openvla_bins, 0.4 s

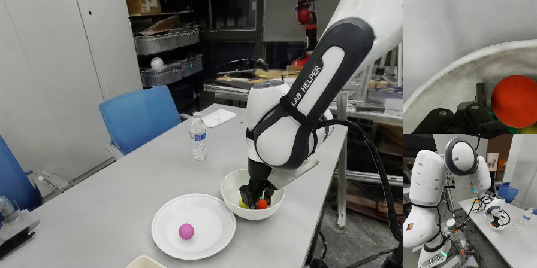R 164 200 665, 6 89 44, -81 30 -50, 52. Camera 519, -7 -89 -45

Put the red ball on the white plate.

127 128 128 128 128 128 138
